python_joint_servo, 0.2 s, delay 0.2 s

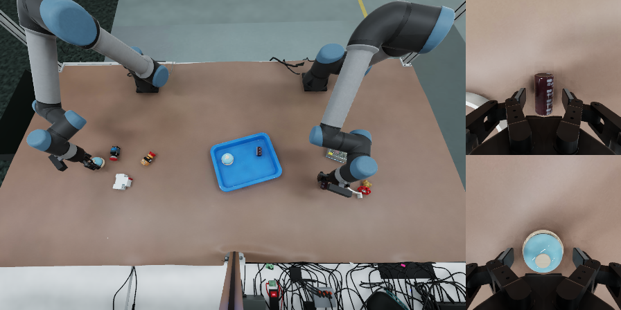R joints -214 -64 110 -136 -90 9, 540 -724 33, 0 0 -100, -67 -74 0, 85. L joints -196 -57 96 -130 -90 6, 647 486 36, 0 0 -100, -37 -93 0, 53. Camera 828 35 938, -34 -2 -94, -1 100 -2
right.servo_j([-3.728, -1.121, 1.920, -2.371, -1.571, 0.158])
right.gripper.move(0.085)
left.servo_j([-3.422, -0.990, 1.681, -2.261, -1.569, 0.102])
left.gripper.move(0.053)

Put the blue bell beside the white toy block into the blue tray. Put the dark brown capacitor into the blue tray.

right.servo_j([-3.727, -1.105, 1.925, -2.385, -1.571, 0.159])
left.servo_j([-3.422, -0.977, 1.686, -2.276, -1.571, 0.101])
